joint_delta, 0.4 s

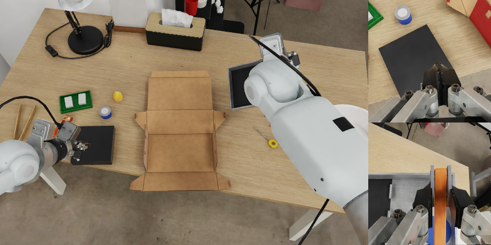R joints 67 66 -100 71 131 -41 38, 782 -220 361, 75 -25 -61, 7 -89 45, 20. L joints -87 -28 130 -110 -122 31 -14, 541 306 151, 54 -16 -83, -26 -96 2, 0. Camera 170 -43 1049, 48 7 -88, 15 -99 0

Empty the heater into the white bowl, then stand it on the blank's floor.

R500527478479611511454480
